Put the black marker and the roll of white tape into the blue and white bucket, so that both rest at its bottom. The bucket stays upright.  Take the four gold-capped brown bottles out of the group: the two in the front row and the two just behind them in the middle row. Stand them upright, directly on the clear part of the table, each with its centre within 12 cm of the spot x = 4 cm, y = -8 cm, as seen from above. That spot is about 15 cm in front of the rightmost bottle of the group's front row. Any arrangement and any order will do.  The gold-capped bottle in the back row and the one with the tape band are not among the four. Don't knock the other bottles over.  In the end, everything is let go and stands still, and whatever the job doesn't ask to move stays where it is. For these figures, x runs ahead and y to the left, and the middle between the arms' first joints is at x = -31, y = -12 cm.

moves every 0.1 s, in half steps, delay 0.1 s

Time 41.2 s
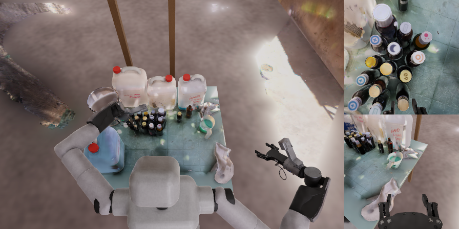C561 R616752339456558569585501553070e601722228 L432799393520598508537500407040e384706319

L498512499
L500512500
L500514500
L499508502
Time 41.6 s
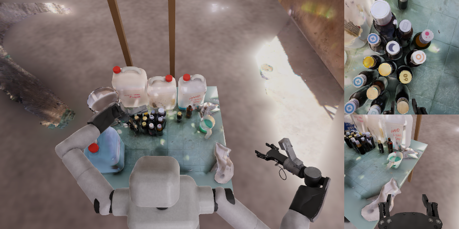C561 R616752339456558569585501553070e601722228 L432801393520598508537500407040e384707319

hold
hold
hold
L499500502500500500460
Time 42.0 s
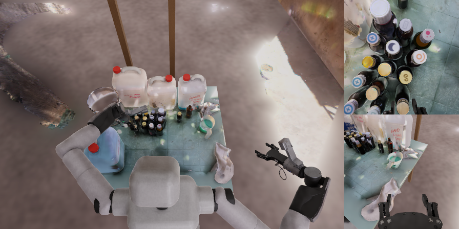C561 R616752339456558569585501553070e601722228 L432802393520598508537500407040e384708320

L499500502500500500460
L500500500500500500473
L500500500500500500473
L500500500500500500473
L504486495
L509472492
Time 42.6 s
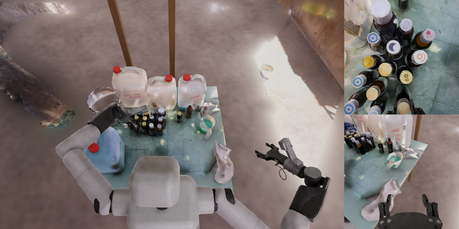C561 R616752339456558569585501553070e601722228 L432802393520598508537500407028e384708319

L530472475
L547482462
L556492451
L556496451
